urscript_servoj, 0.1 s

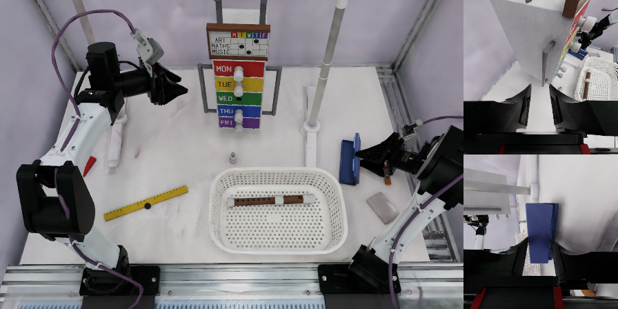R joints -38 118 61 -27 -71 -6, 340 -373 49, 62 71 -34, -5 -39 -92, 50. L joints -3 93 77 -5 58 18, 433 145 282, 46 -87 -20, -89 -47 0, 38. Camera -175 0 944, 51 2 -86, 0 -100 -2
servoj([-0.6671, 2.0641, 1.0703, -0.4666, -1.2308, -0.1080]) # right
rq_move(113) # right
servoj([-0.0551, 1.6309, 1.3495, -0.0830, 1.0063, 0.3133]) # left
rq_move(146) # left

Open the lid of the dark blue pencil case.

servoj([-0.6680, 2.0933, 1.0677, -0.4484, -1.2711, -0.0981]) # right
rq_move(234) # right
